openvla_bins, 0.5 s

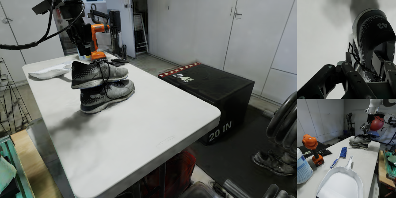R -231 -170 644, 17 90 40, -72 -17 67, 40. Camera 436, -3 -85 -53

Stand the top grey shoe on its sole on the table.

125 118 145 111 127 127 116
